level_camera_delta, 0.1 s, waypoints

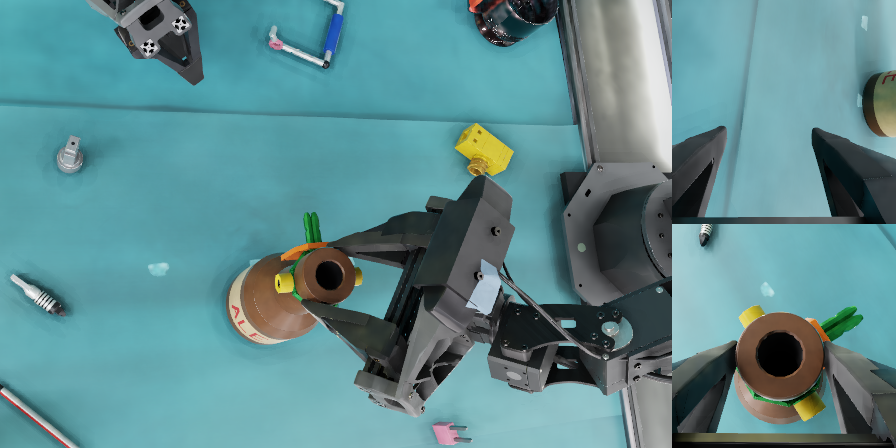R 209 533 94, -65 70 29, 42 1 91, 43. L 110 630 301, 71 60 -37, 18 -67 -72, 46. Camera 696, 36 90 23, 93 -37 0

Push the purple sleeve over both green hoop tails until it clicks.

R500500500501499500457 L478522544568538485497
